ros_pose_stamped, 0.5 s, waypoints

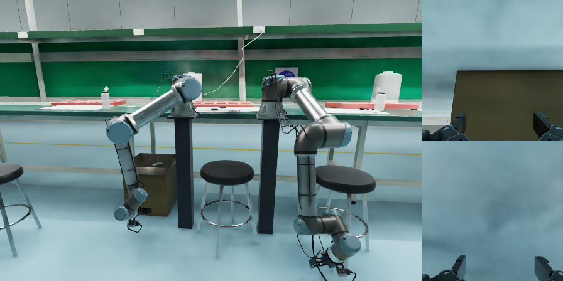R -364 -491 56, 54 14 -83, -18 98 5, 88. L -52 530 132, 91 -2 -42, 2 100 0, 88. Camera -1438 -62 949, 97 10 -24, 11 -99 0
right_pose: {position: {x: -0.3642, y: -0.4911, z: 0.0556}, orientation: {x: -0.080, y: 0.954, z: 0.049, w: 0.286}}
right_gripper: {position: 0.0876}
left_pose: {position: {x: -0.0520, y: 0.5302, z: 0.1316}, orientation: {x: 0.009, y: 0.842, z: -0.004, w: 0.539}}
left_gripper: {position: 0.0876}

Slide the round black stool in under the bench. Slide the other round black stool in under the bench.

right_pose: {position: {x: -0.3867, y: -0.6201, z: 0.0908}, orientation: {x: 0.071, y: 0.946, z: -0.038, w: 0.314}}
left_pose: {position: {x: -0.0519, y: 0.5300, z: 0.1315}, orientation: {x: 0.008, y: 0.842, z: -0.005, w: 0.539}}
